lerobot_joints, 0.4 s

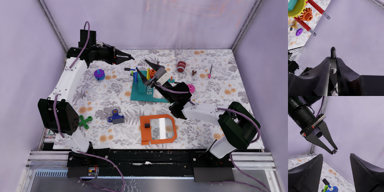R joints 46 88 46 69 -2 -21, 316 34 359, 56 68 47, 60 -72 33, 49. L joints -14 97 96 -43 43 -83, 397 107 330, 45 -75 -49, 57 -18 80, 9. Camera -194 15 965, 51 2 -86, 1 -100 -1
{"right_j1.pos": 46.3, "right_j2.pos": 88.4, "right_j3.pos": 45.6, "right_j4.pos": 68.6, "right_j5.pos": -2.5, "right_j6.pos": -20.8, "right_grip.pos": 58, "left_j1.pos": -13.8, "left_j2.pos": 97.1, "left_j3.pos": 96.0, "left_j4.pos": -43.0, "left_j5.pos": 42.7, "left_j6.pos": -82.9, "left_grip.pos": 11}

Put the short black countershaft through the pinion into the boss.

{"right_j1.pos": 46.3, "right_j2.pos": 88.4, "right_j3.pos": 45.6, "right_j4.pos": 68.6, "right_j5.pos": -2.5, "right_j6.pos": -20.8, "right_grip.pos": 59, "left_j1.pos": -14.1, "left_j2.pos": 95.2, "left_j3.pos": 96.7, "left_j4.pos": -40.6, "left_j5.pos": 45.4, "left_j6.pos": -82.7, "left_grip.pos": 0}
